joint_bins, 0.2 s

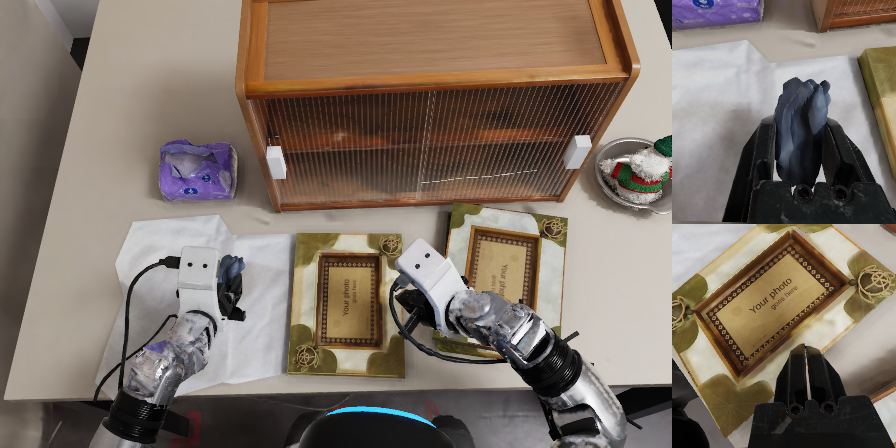R joints -38 -33 29 -23 50 74 10, 281 -11 68, 35 59 -72, 85 -52 -1, 0. L joints 8 59 11 -27 -73 50 21, 294 246 66, 80 -3 -60, -4 -100 0, 29. Camera 2 5 860, 44 10 -89, 11 -99 -6

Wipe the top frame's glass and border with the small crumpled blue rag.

127 128 128 128 130 128 127 0 115 134 112 132 141 127 101 0
